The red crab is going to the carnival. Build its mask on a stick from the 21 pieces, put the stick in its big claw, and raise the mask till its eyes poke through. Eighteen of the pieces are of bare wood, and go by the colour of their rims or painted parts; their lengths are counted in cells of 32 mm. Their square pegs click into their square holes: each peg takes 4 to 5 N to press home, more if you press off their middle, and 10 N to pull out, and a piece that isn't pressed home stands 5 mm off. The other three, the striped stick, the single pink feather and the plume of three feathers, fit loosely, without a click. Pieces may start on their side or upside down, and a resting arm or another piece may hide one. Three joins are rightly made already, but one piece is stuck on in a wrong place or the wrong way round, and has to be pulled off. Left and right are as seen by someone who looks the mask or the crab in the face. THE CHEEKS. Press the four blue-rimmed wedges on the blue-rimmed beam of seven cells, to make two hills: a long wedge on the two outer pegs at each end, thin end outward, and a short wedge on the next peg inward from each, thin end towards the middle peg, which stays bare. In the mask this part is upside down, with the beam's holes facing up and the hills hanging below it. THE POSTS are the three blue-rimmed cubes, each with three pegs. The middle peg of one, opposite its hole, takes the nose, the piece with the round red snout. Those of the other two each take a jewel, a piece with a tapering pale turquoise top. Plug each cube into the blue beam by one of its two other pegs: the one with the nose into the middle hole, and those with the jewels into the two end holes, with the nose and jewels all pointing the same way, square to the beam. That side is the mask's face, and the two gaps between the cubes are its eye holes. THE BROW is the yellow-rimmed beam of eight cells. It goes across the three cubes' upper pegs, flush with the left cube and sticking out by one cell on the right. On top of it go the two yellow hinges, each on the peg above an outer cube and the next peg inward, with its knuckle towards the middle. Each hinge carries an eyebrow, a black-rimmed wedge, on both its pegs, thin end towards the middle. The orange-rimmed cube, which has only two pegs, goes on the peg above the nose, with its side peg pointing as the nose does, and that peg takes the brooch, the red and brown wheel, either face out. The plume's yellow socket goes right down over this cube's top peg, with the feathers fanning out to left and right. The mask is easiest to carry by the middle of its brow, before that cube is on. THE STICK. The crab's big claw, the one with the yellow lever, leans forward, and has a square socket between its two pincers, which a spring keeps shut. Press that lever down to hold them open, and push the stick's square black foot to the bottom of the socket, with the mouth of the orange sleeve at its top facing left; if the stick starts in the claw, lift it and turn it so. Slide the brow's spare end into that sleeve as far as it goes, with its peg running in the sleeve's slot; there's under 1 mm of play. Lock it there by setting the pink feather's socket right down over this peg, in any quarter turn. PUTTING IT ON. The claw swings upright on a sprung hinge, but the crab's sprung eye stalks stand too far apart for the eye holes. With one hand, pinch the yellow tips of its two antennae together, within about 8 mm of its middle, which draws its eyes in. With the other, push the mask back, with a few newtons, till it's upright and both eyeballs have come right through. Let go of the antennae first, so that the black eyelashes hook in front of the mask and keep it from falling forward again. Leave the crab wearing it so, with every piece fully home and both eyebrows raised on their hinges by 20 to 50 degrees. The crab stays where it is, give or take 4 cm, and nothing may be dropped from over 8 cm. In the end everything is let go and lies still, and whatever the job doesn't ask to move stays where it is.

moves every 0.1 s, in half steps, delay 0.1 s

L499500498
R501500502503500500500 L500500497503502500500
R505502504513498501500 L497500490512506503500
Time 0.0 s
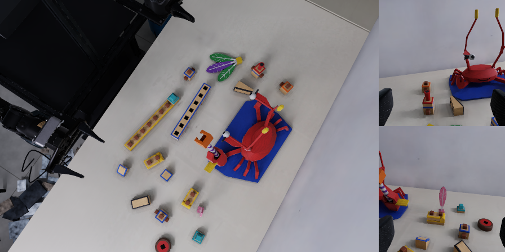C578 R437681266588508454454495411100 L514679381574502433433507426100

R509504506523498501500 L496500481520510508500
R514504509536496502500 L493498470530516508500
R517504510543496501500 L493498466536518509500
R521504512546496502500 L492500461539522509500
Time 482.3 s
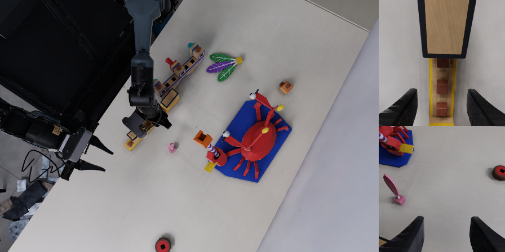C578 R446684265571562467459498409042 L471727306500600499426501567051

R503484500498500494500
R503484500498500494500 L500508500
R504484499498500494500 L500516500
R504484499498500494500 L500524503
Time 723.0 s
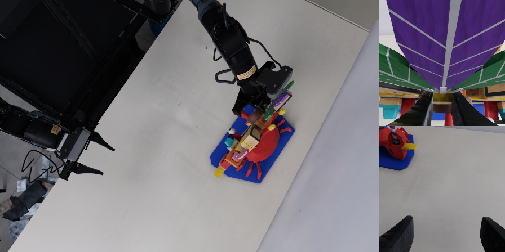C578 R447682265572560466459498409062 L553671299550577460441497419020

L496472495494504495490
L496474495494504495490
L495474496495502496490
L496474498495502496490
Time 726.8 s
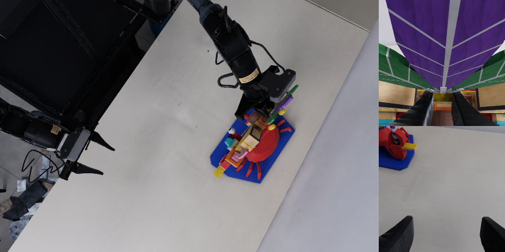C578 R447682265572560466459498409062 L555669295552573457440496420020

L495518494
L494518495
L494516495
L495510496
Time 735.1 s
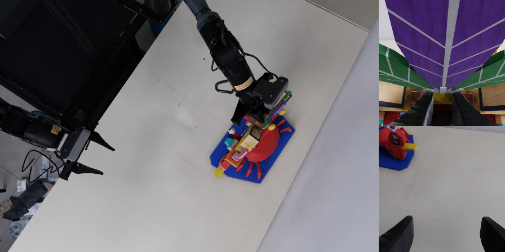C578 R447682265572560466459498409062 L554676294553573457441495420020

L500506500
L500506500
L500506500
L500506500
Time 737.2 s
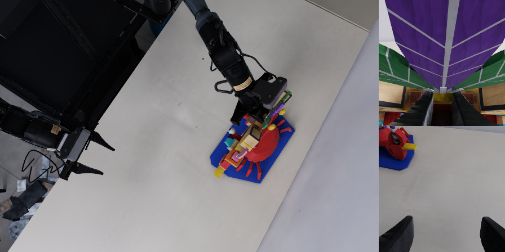C578 R447682265572560466459498409062 L554677294554573457441497419020

L498516501505500511490
L500516503498500511490
L498518504495500506490
L498518504494500502490
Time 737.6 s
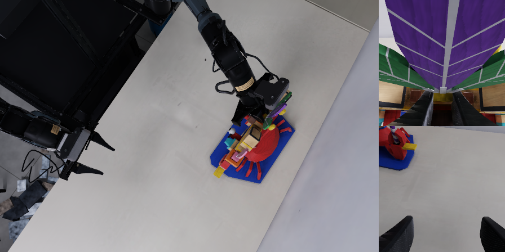C578 R447682265572560466459498409062 L554677294551574457441495420020

L500512503499500498490
L500504500504500499490
L500500500
L500496500503500498490
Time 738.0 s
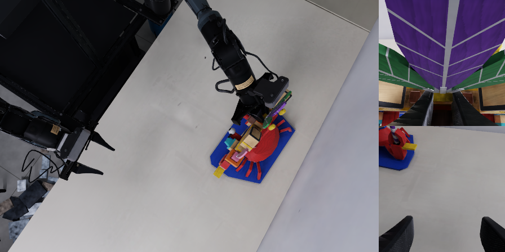C578 R447682265572560466459498409062 L554677294552574456441494420020

hold
hold
hold
hold
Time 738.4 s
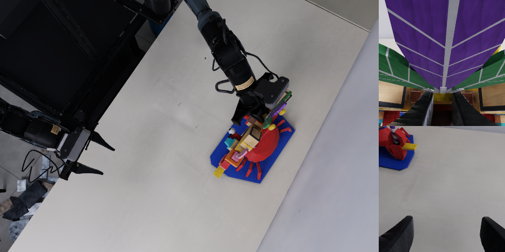C578 R447682265572560466459498409062 L554677294552574457441495420020

hold
hold
L500500500500500500514
L500500500498500501512
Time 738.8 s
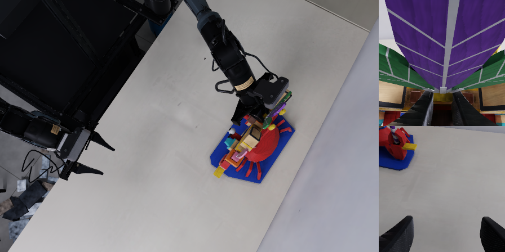C578 R447682265572560466459498409062 L554677294552574457440495420021

L500500500498500501509
hold
hold
hold
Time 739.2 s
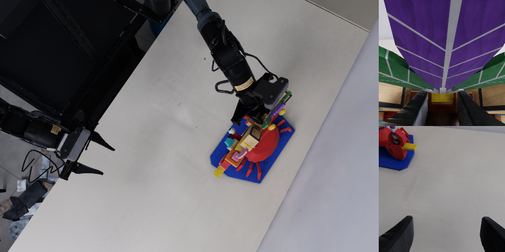C578 R447682265572560466459498409062 L554677294552573457440495420030

L498496501
L497494502
L488482511
L478472518
L465460530500500500500
L458452540502502499500
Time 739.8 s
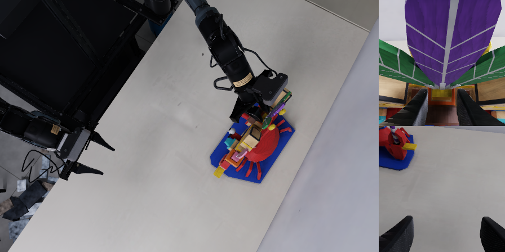C578 R447682265572560466459498409062 L551672295552572455440494421030

L455450550501506494500
L455450557499510488500
L455448557497514485500
L455446554496516484500
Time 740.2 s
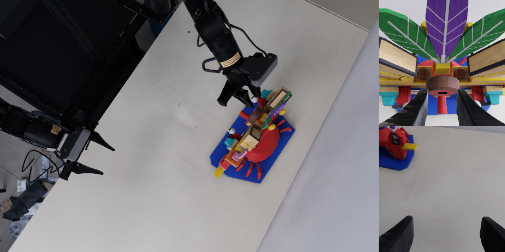C578 R447682265572560466459498409062 L543663305553570452436495423030

L456444551494516482500
L457446550494516482500
L468460538495512486500
L479472525497510490500
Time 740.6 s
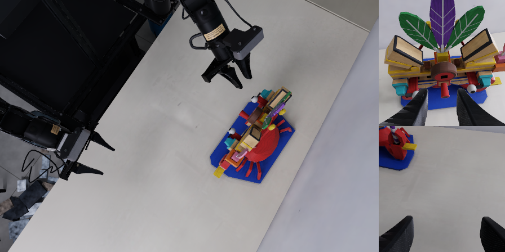C578 R447682265572560466459498409062 L536655312554564445430498429030

L491488511501506494500
L497498502
hold
hold
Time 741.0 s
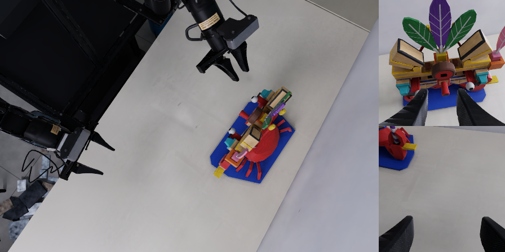C578 R447682265572560466459498409062 L534652315554562443428499431030

hold
hold
hold
hold
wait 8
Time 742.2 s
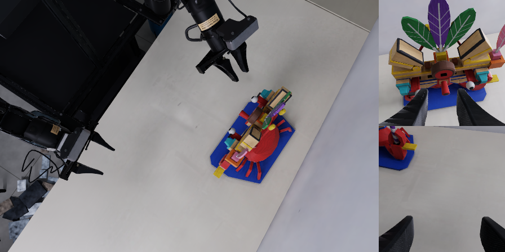C578 R447682265572560466459498409062 L534652314554562443427500431030

done
